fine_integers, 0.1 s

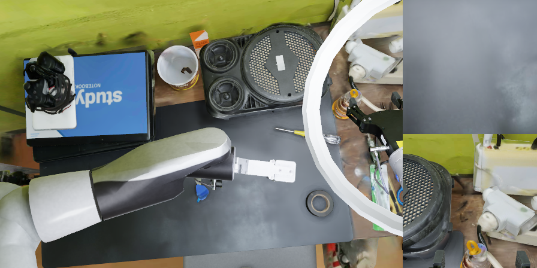R 462 -239 193, 80 10 -60, 12 -99 -1, 69. L 347 67 29, 1 1 -100, -100 7 -1, 31. Camera 301 0 856, 15 13 -98, 1 -99 -13
46179,-23857,19291,-27487,-1576,-13837,6940,34665,6711,2936,-21337,22923,-37,3099

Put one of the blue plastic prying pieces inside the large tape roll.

46179,-23858,19291,-27487,-1576,-13837,6940,34694,6816,2710,-21294,22932,-34,3200
